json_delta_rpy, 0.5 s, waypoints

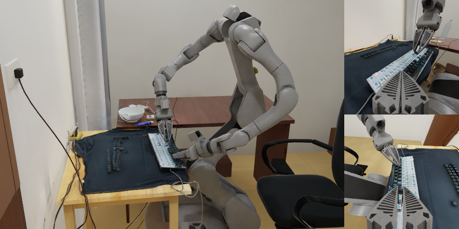R 343 -4 79, -7 57 -82, 99 12 0, 14. L 313 136 42, 63 -63 -47, -71 -71 0, 0. Camera 508 1782 874, -10 -93 -34, -99 11 0

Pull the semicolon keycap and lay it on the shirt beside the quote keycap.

{"right": {"position": {"x": 4.9, "y": 1.4, "z": 11.3}, "rotation": {"roll": 0.3, "pitch": -0.1, "yaw": 0.0}, "grip": 0.03}, "left": {"position": {"x": 0.1, "y": 0.0, "z": 0.1}, "rotation": {"roll": 0.0, "pitch": 0.1, "yaw": 0.0}}}
